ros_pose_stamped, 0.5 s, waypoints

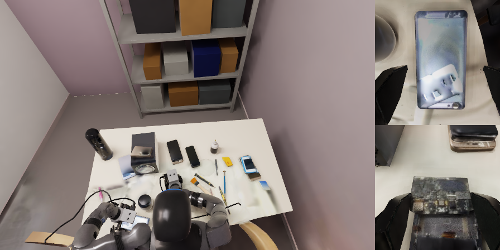R 328 41 27, 78 16 -60, 20 -98 -1, 60. L 112 242 72, -12 -35 -93, -96 28 2, 77. Camera -107 -44 1135, 57 -1 -82, -6 -100 -3
right_pose: {position: {x: 0.3283, y: 0.0408, z: 0.0265}, orientation: {x: -0.891, y: -0.087, z: -0.443, w: 0.047}}
right_gripper: {position: 0.0595}
left_pose: {position: {x: 0.1119, y: 0.2421, z: 0.0718}, orientation: {x: 0.592, y: -0.783, z: 0.106, w: 0.157}}
left_gripper: {position: 0.0775}

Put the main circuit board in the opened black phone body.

right_pose: {position: {x: 0.3056, y: 0.0357, z: 0.0269}, orientation: {x: -0.890, y: -0.076, z: -0.449, w: 0.036}}
right_gripper: {position: 0.0466}
left_pose: {position: {x: 0.1118, y: 0.2421, z: 0.0718}, orientation: {x: 0.591, y: -0.784, z: 0.106, w: 0.157}}
left_gripper: {position: 0.0783}
